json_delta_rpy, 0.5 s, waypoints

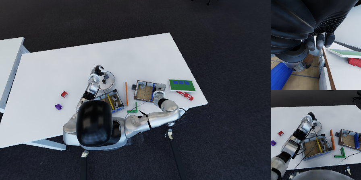R 285 -332 37, 15 -4 -99, -94 30 -15, 30, tips -12 -75 134, -13 -119 132, 0 -81 80, 14 -82 76, 29 -85 72. L 466 23 101, 39 -66 -64, 89 44 9, 33, tips -7 70 135, -10 116 132, 0 80 79, 14 84 74, 31 84 74. Camera -142 -125 831, 50 -6 -87, -14 -99 0

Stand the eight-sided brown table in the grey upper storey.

{"right": {"position": {"x": -1.2, "y": -1.5, "z": 0.0}, "rotation": {"roll": 0.2, "pitch": 0.0, "yaw": -0.3}, "grip": 0.00, "middle": {"middle_x": 0.0, "middle_y": 0.0, "middle_z": 0.1}}, "left": {"position": {"x": 1.9, "y": 151.5, "z": 78.7}, "rotation": {"roll": 13.1, "pitch": -19.5, "yaw": 1.6}, "grip": 0.42, "thumb": {"thumb_x": 0.2, "thumb_y": 0.8, "thumb_z": -0.2}, "index": {"index_x": 0.2, "index_y": -0.8, "index_z": -0.1}, "middle": {"middle_x": 0.0, "middle_y": 0.0, "middle_z": -0.1}, "ring": {"ring_x": 0.0, "ring_y": 0.0, "ring_z": -0.1}}}
